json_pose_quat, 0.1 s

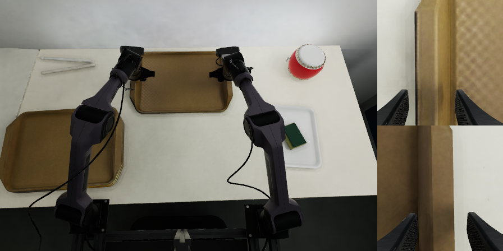R 566 -188 50, 36 -11 -93, 7 -99 14, 46. L 544 210 52, 31 15 -94, 5 -99 -14, 45. Camera -12 -13 942, 36 -1 -93, 3 -100 2
{"right": {"position": [0.566, -0.188, 0.050], "rotation": [0.064, 0.981, 0.045, 0.178], "gripper": 0.046}, "left": {"position": [0.544, 0.210, 0.052], "rotation": [0.074, -0.985, -0.015, -0.157], "gripper": 0.045}}

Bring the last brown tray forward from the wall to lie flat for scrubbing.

{"right": {"position": [0.572, -0.188, 0.038], "rotation": [0.061, 0.979, 0.046, 0.189]}, "left": {"position": [0.548, 0.214, 0.038], "rotation": [0.072, -0.983, -0.019, -0.165], "gripper": 0.046}}
